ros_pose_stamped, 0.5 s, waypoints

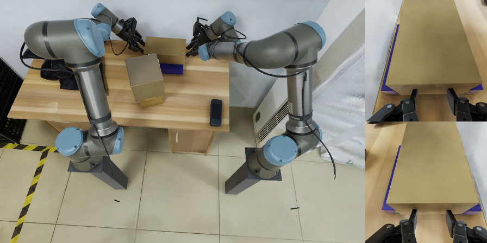R 629 -40 83, 2 64 -77, 100 -4 0, 51. L 637 218 84, -2 -64 -77, -100 3 1, 50. Camera -306 -23 1065, 44 0 -90, 4 -100 2
right_pose: {position: {x: 0.6294, y: -0.0403, z: 0.0830}, orientation: {x: -0.676, y: -0.652, z: -0.246, w: 0.238}}
right_gripper: {position: 0.0508}
left_pose: {position: {x: 0.6372, y: 0.2182, z: 0.0843}, orientation: {x: 0.657, y: -0.672, z: 0.236, w: 0.247}}
left_gripper: {position: 0.0500}

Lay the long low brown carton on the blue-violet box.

right_pose: {position: {x: 0.6290, y: -0.0528, z: 0.0912}, orientation: {x: -0.676, y: -0.653, z: -0.246, w: 0.238}}
right_gripper: {position: 0.0505}
left_pose: {position: {x: 0.6384, y: 0.2310, z: 0.0930}, orientation: {x: 0.657, y: -0.672, z: 0.237, w: 0.246}}
left_gripper: {position: 0.0504}
